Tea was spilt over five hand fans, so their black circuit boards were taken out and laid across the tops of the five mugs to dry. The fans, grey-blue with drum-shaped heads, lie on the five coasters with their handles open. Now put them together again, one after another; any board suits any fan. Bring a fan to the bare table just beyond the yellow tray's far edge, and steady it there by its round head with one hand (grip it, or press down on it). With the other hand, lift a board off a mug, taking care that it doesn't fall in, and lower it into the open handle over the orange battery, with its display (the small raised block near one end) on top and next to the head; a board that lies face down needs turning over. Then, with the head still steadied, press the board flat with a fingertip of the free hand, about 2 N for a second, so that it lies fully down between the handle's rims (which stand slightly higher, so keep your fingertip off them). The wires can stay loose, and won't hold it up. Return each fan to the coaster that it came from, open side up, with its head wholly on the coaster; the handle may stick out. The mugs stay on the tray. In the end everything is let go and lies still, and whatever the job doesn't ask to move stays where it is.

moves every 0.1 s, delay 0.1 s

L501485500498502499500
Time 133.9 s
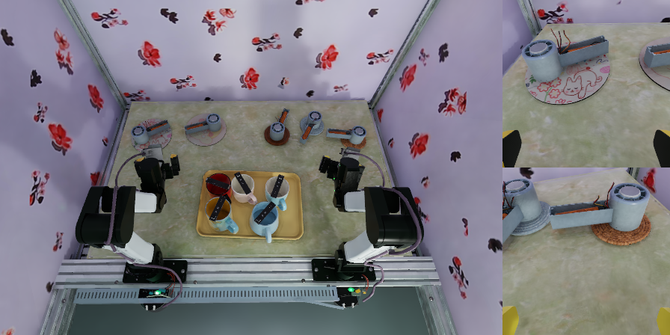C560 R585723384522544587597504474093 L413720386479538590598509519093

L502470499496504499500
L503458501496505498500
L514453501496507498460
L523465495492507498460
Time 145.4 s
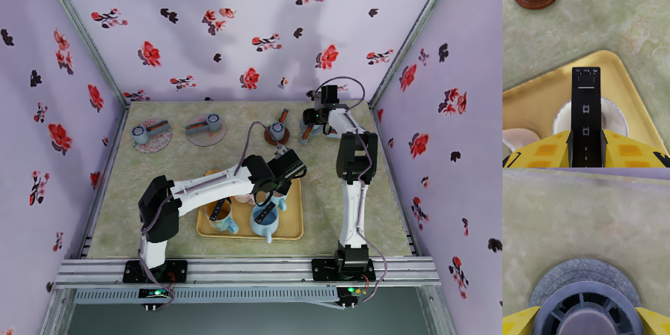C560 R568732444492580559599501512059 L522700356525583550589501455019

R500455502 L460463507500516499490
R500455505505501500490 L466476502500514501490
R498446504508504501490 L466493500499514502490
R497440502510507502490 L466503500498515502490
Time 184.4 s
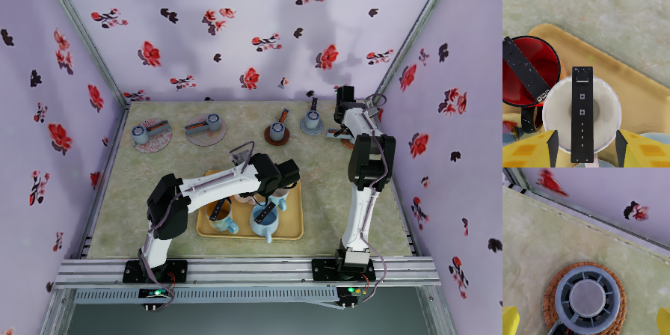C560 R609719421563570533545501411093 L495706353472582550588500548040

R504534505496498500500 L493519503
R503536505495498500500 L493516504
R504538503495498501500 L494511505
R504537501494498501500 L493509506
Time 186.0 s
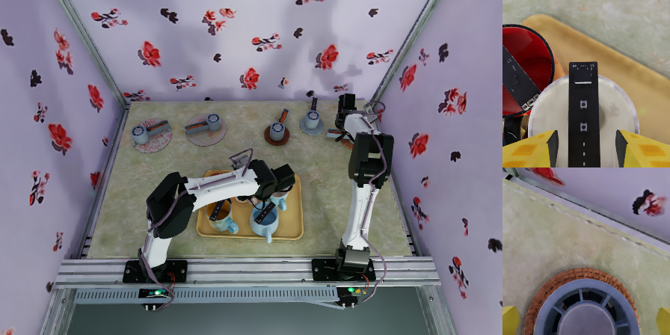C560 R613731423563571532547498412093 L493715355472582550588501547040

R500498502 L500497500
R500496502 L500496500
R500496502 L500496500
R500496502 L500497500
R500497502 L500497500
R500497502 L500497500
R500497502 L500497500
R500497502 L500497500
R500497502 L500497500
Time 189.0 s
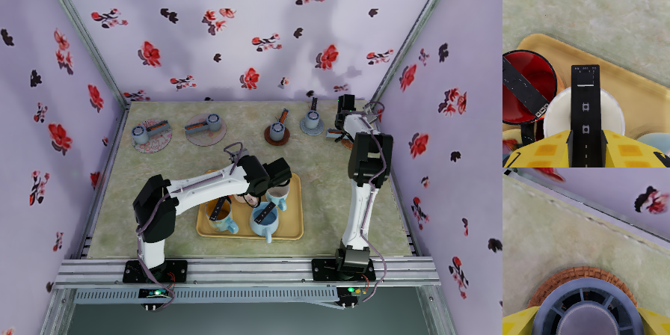C560 R613732423562571532547498412059 L492705355480581555593498536019

L486494516498524501490
L490498518498526499490
L494500519499527498490
R500485499 L500501518499526497490
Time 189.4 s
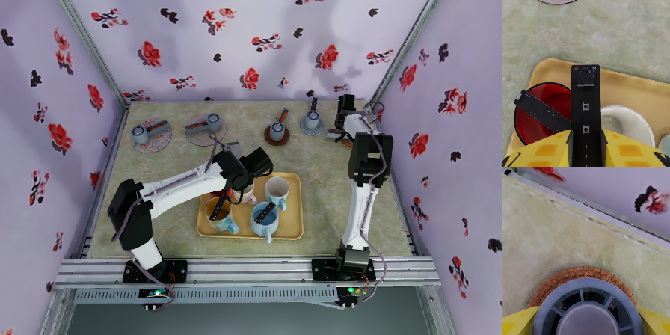C560 R613732423562571532547498412059 L483701359487581557598503518019

R500470499 L504500516499524497490
R500456499501499500490 L507500515500522496490
R500453501 L510501512500518495490
R493442503509497499490 L507500512500518495490
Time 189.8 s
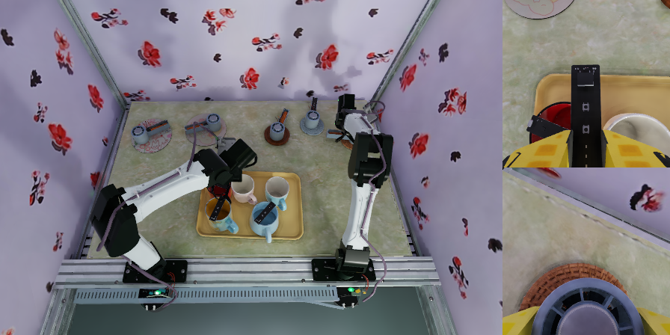C560 R613731422562573529547495412059 L478701363497582557600505499019

R486431503515495499490 L506499514500519495490
R480425503518493499490 L503498515500519494490
R469438504517493500490 L503497515501520494490
R456456506515492501490 L505497514501521494490
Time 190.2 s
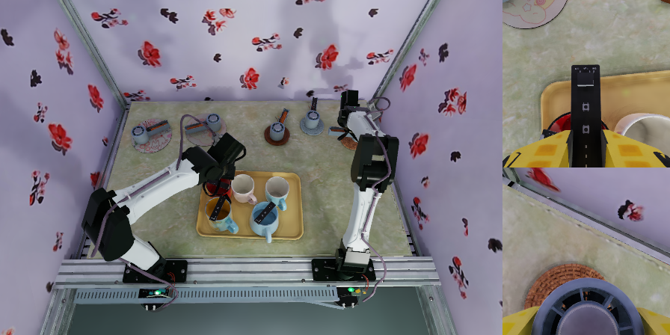C560 R611720419562571533548499412059 L475700366504583555599505486019

R448473503511493501490 L506497514501521494490
R447482500509494502490 L506496515502522494490
R451480499510496502490 L505496515502522493490
R455474498511498502490 L505495515502522493490
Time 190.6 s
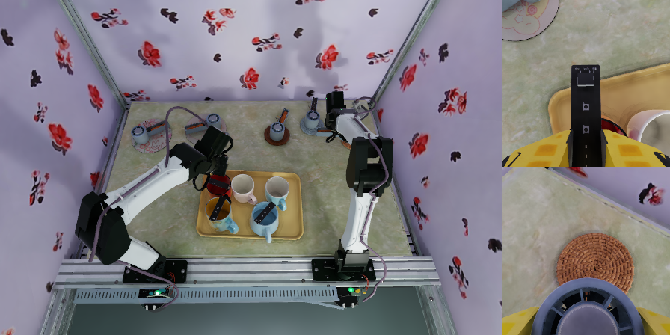C560 R596720417558571540557500418059 L471700369512584552596505471019

R471469501512500501490 L509495512503518493490
R470467500512501501490 L510496512503518493490
R468469497511501501490 L509497513503519493490
R461472493510500501490 L505498516503520493490
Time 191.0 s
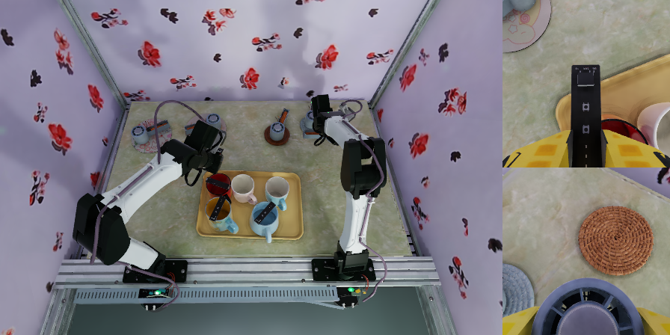C560 R584720416555571544559504420059 L468700371519585549591504459019

R454474491508499501490 L503499517503521493490
R453476489507499501490 L505501517503523493490
R457477488507499501490 L506503517503523492490
R459479489507500501490 L507502518503523493490
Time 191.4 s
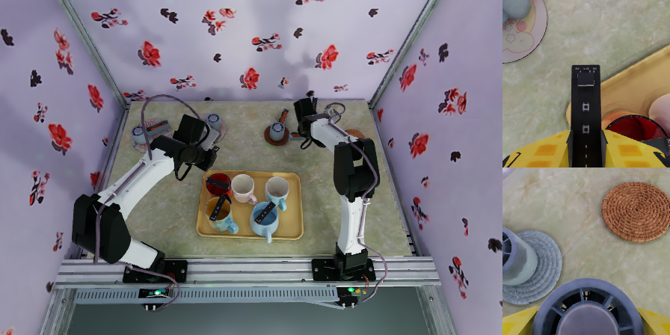C560 R569720414552571548563506422059 L463700374526585545584503447019

R460482489506500501490 L507501519503523493490
R460485488506500501490 L507498520503523493490
R472485492505501501490 L511493517504519492490
R472487493505501501490 L509492516503519493490
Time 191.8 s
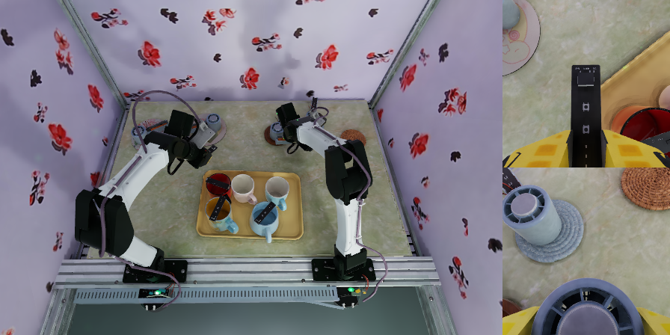C560 R556721410549571551566509425059 L460702377533585541575502434019

R469489493505501500490 L507494513501520493490
R462490493505500500490 L503496515500521493490
R468490496504500500490 L505498511500517494490
R466491496504500500490 L506500509500518494490
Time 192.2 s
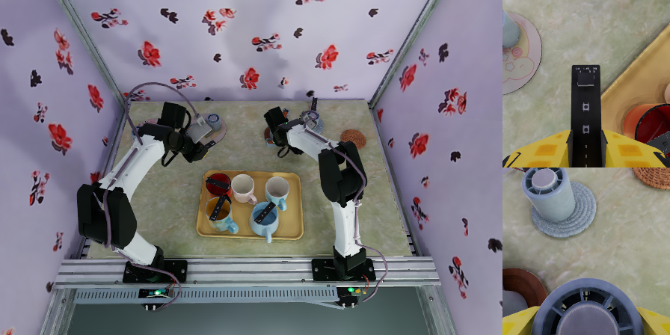C560 R546720407547571553567511427059 L458700381539584537566503425019

R467492495503500500490 L506500509499519493490
R462492494 L502500513499520493490
R456492492502499499490 L500505513499521493490
R453492490502498500490 L501509509499522493490
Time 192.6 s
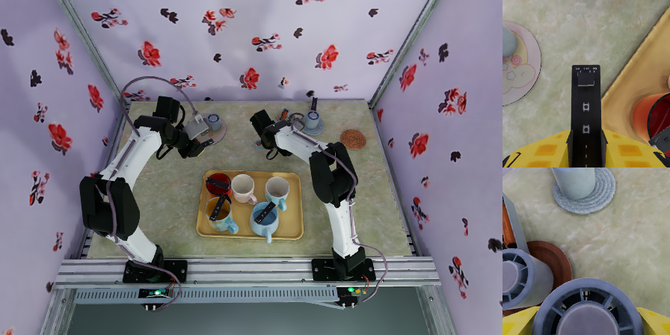C560 R534721406544571555569513428059 L455700384543584532555503417019

R456492488 L502512508499522493490
R460499488500499497490 L503518507499522492490
R463505490499499496490 L504524507499521492490
R468510489498499495490 L505526507499520492490
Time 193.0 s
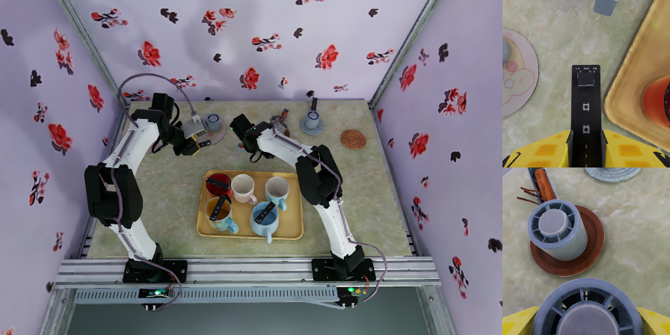C560 R518721403540571558571515432059 L452704387547585523541502409019

R482506491498500495490 L508518505499515492490
R493507494497501493490 L510515505500512491490
R501508497497502493490 L510514504500509491490
R502510499497502493490 L510517504500508491490
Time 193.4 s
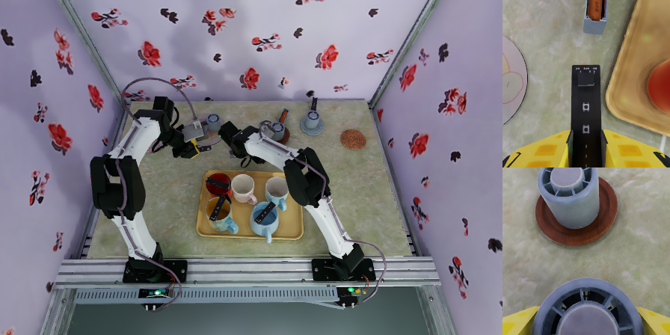C560 R511727401541572556573510433059 L451710387549586516529502404019

R504511498497501492490 L509520504499507491490
R503508498497501493490 L509521503498506491490
R502503499498501494490 L509521503498505491490
R501501500499501494490 L509520504498504491490
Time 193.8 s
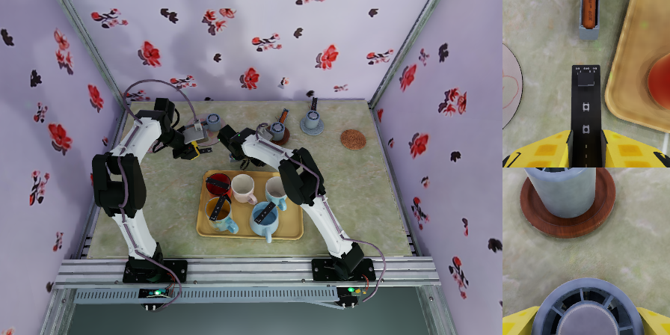C560 R511733400544573552573504432059 L451713387550586514524502403019

R502501499499500494490 L509519504499504491490
R503502498499500494490 L509519504499504491490
R502504497498500494490 L508519504499504491490
R502504497498500494490 L508517504498503491490
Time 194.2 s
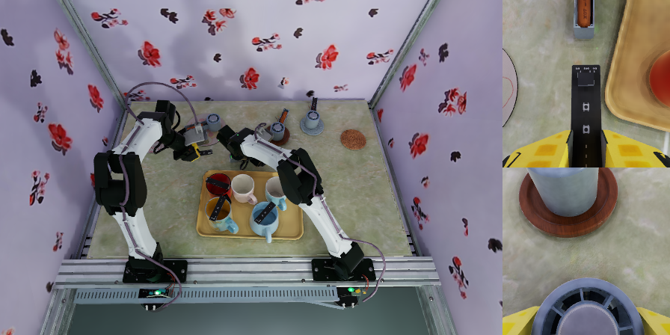C560 R511733401545573552573503432059 L451715387550586512522502402019

R502504497498500495490 L509514504498503491490
R502504496498500496490 L509512503499502491490
R502504496498500496490 L509511503499502491490
R502504496498500496490 L509510503499502491490
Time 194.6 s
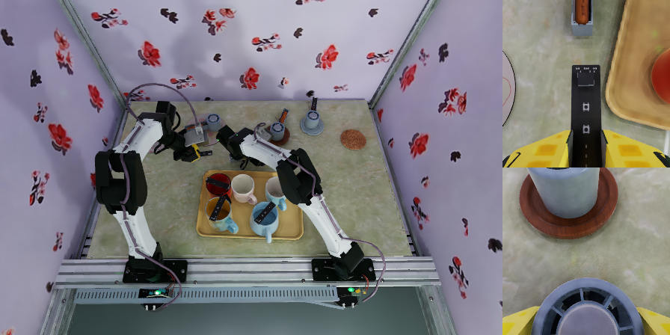C560 R511733401546572552573502432059 L451717387550586512521501402019

R502504496498500496490 L509509504499502491490
R501504496498500496490 L508508503498501492490
R501503495498500497490 L507505501499501493490
R501503496 L506501500499501495490
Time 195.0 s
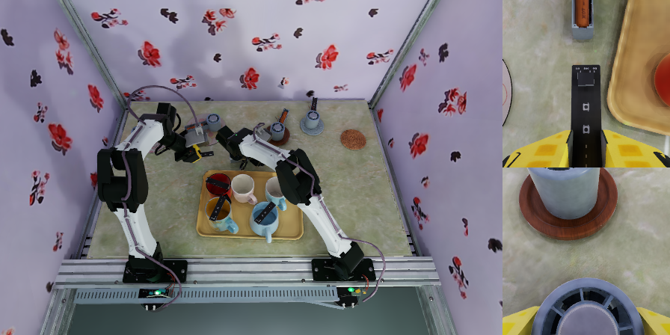C560 R511733401548571552573500432059 L452720388554584510520499402019

R502503496 L504498500500501497490
R501503496 L502498500
R501503496
R501503497
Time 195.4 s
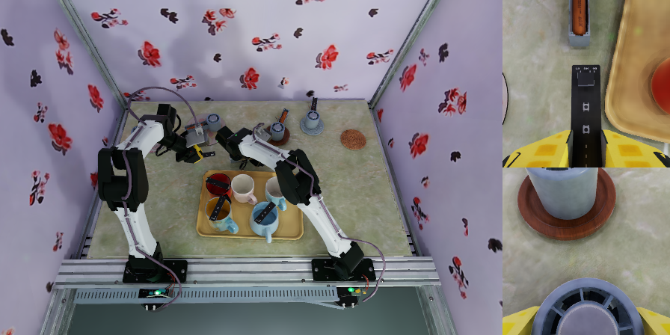C560 R511733401549571551573500431059 L454720387557581510519498402019

R501503497
R501503498
R501503498
R500503498
R500503498
R500503498
R500503498
R500503498
R500503499 L500499502
R500503499 L500499502
R500502499 L500499502
R500502499 L500498502
R500502499 L500498501
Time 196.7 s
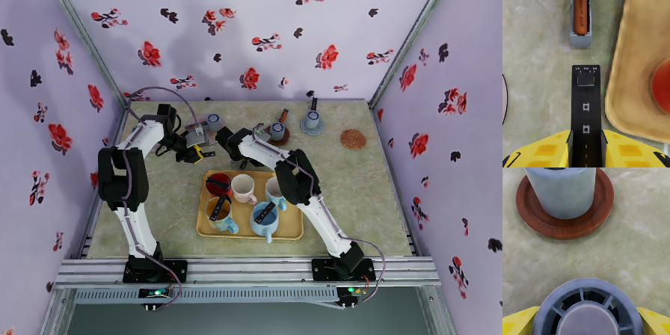C560 R512733401549571551573499431059 L454720388557581510519498402019

R500502499 L500499501
R500502499499500500535
R500502499499500500535
R500501499499500500529
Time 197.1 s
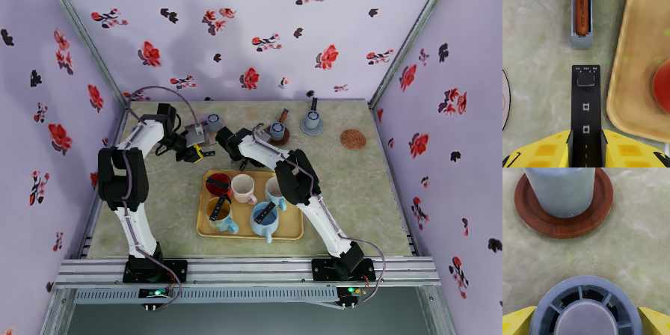C560 R512735400550571550573497431077 L454719388557581510519499402019

R498492504503500502500
R497487506505500502500
R497487506505500502500
R497487506505500502500
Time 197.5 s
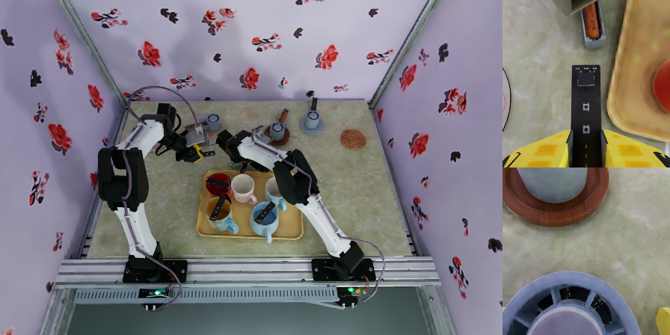C560 R512738399550572547573494432092 L453719388557582510519499402019

R497487506505500502500
R497488506505500502500
R497473506505500502500
R498458506504500502500
R498446505504500502500
R498438505505492502500
R501438502504485500500
R502453501504479498500
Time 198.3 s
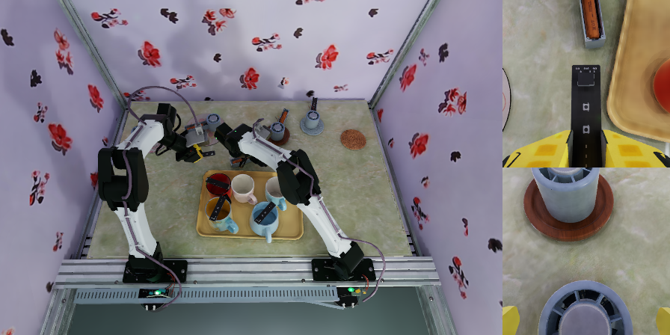C560 R512727400547572551575496434092 L453719388557582510519499402019

R497468506505475500500
R493482510506473500500
R490487513507472502500
R486485516508471505500
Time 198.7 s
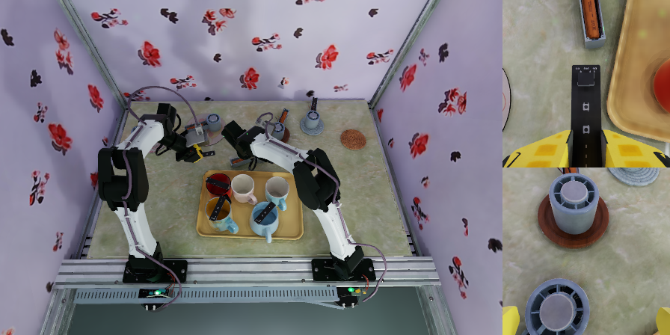C560 R515719396538570560588491454092 L453719388557582510519499402019

R484481517508471507500
R483478520509471508500
R485477521509471508500
R486479520509471508500
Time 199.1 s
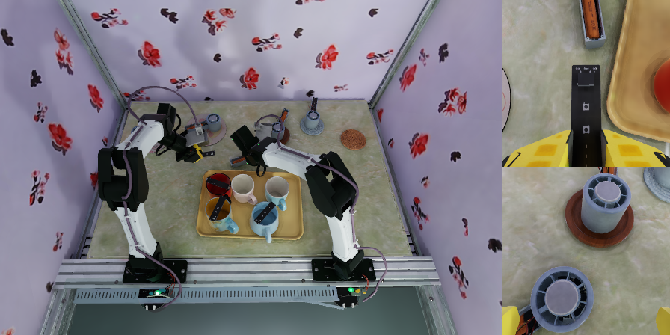C560 R514719396520570569598491481092 L453719388557582510519499402019

R486479518508470509500
R485479517509470509500
R484478516509469510500
R483477515509469510500
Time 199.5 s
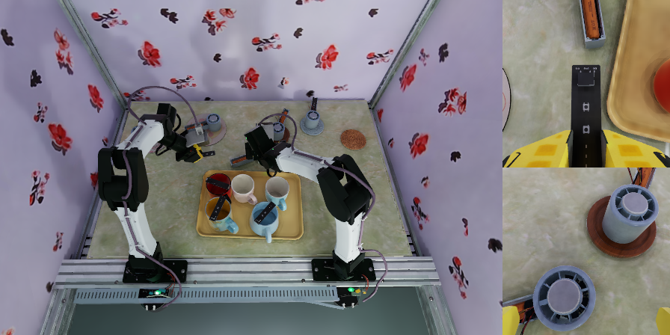C560 R514719397501570571599492507092 L453719388557582510519499402019

R482477514509468511500
R482476514510468511500
R483476512510468511500
R483478511510467511500
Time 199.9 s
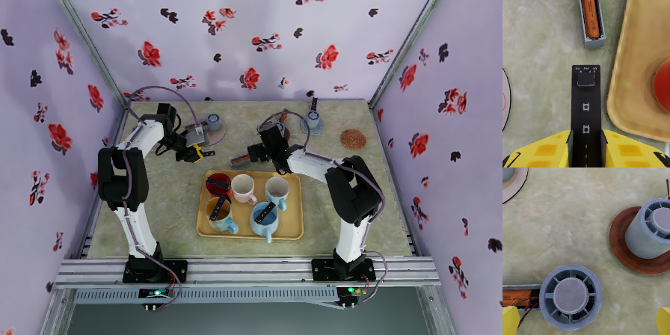C560 R514720398479570569594495533092 L453719388557582510519499402019

R483479509510467512500
R483484508510467512500
R483489507510466512500
R483494506510466512500
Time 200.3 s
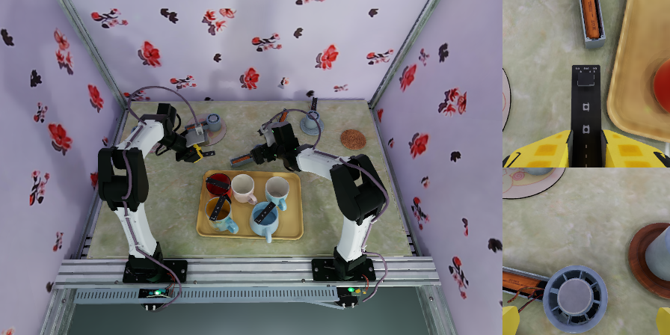C560 R513720399459567561582499557092 L453719388557582510519499402019

R484502505509466512500
R485508503507466511500 L509501501
R486508501505466510500 L518501503
R487499502506469510500 L527503506
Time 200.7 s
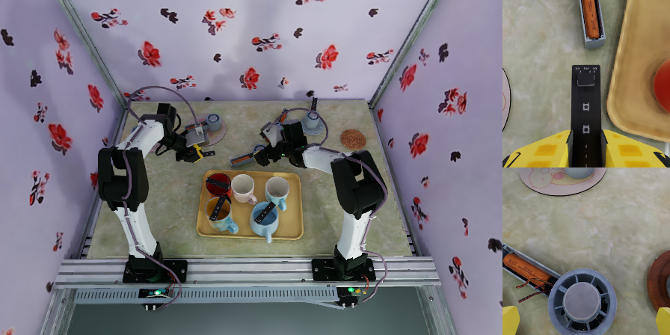C560 R512724399440563549564501577092 L454719388557582510519499402019

R487489505507471511500 L534504508
R488487505506479509500 L537506511
R491492503503485508500 L538506513501497500490
R493500501501491507500 L539506515502496500490
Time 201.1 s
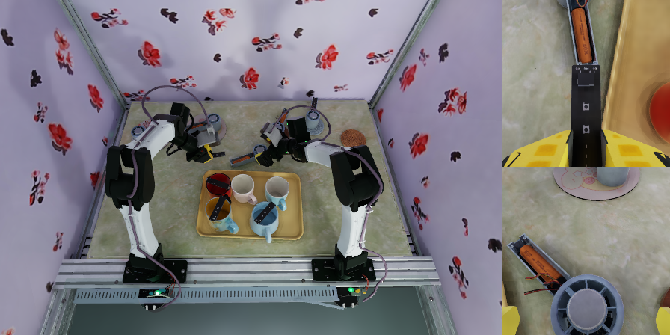C560 R510723399428559537546500589092 L464721388557582507517497401019

R495504503500493506500 L540506515502496500490
R496503505500495506500 L527504514502496499490
R496507505501496506500 L524506514502496499490
R496509506501496506500 L521507513502496499490
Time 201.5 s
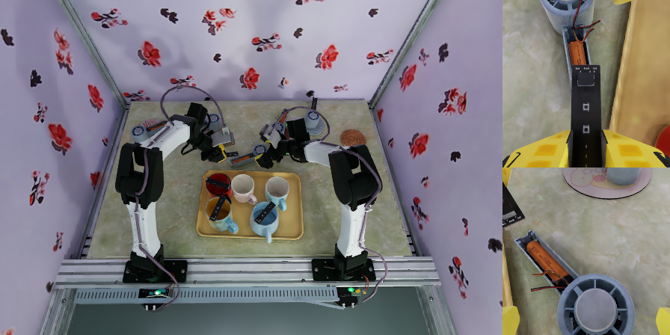C560 R510725398426559534542501591092 L475722390557582507517497401019

R497510506502496506500 L523508513502497500490
R497512506502496506500 L523509511
R497511506502497507500 L520508510503498500490
R497510505502497507500 L514507510503498499490
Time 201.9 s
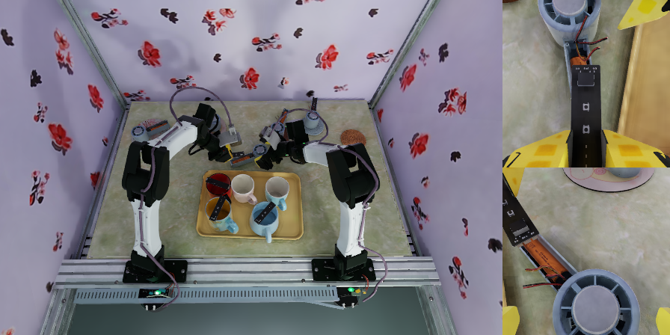C560 R510728399427559533542501591092 L481725391557582507518496402019

R497510504502497507500 L512506510503498499490
R497508504502497507500 L511507509502498499490
R497507504502497507500 L512506508
R497507504501497507500 L513505508503499500490
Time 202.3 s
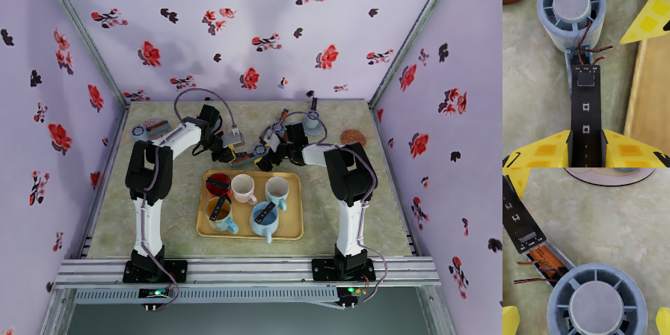C560 R510731399426559534542501591092 L484727392556582508519496402019

R497507504501497507500 L512504508503499499490
R497505504501497506500 L510502508503499499490
R498503503501497506500 L507502508503499499490
R498502503501497506500 L506501507503499499490
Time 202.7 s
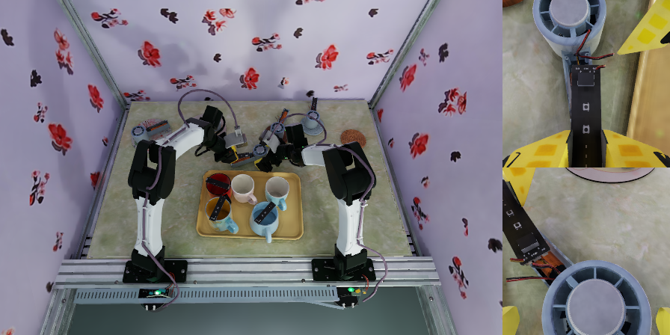C560 R510733399426559534542500591092 L486729393556582508519496402019

R498502503501497506500 L505500507503499499490
R498502503501497506500 L505500506503499500490
R498502503501497506500 L505500506
R498501503500497506500 L505500505
